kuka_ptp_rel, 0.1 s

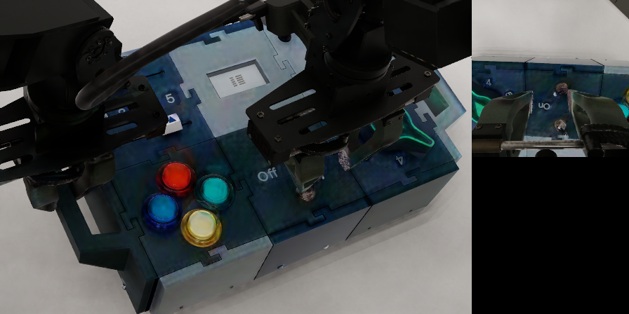R joints 37 12 22 10 64 -1, 250 -53 141, -22 6 -97, -53 83 17, 40. L joints -35 -3 39 5 67 -72, 204 162 150, -14 19 -97, -50 83 24, 15. Camera -9 3 742, 40 3 -92, 8 -100 0

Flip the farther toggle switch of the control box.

R: PTP_REL {A1 0.02, A2 -0.09, A3 0.02, A4 1.74, A5 -2.94, A6 -0.57}
R: GRIP(39.5)
L: GRIP(0.0)
